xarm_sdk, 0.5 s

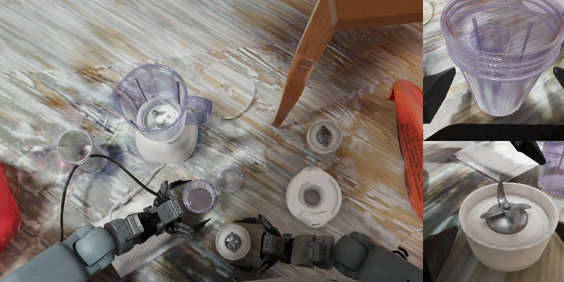R 140 -18 12, 19 90 -39, 98 -21 0, 101. L 249 45 51, 31 -80 -51, -93 -37 0, 101. Camera 140 31 1333, 19 -2 -98, -10 -99 0
right.set_servo_cartesian([140.1, -18.1, 11.8, -179.3, -66.8, 77.2])
right.set_gripper_position(843)
left.set_servo_cartesian([248.7, 44.6, 51.3, 179.4, -59.2, -67.9])
left.set_gripper_position(845)

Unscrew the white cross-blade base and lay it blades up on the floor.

right.set_servo_cartesian([140.9, -18.8, 18.8, -179.5, -67.1, 77.4])
right.set_gripper_position(850)
left.set_servo_cartesian([249.5, 47.8, 58.3, 180.0, -59.5, -68.2])
left.set_gripper_position(847)
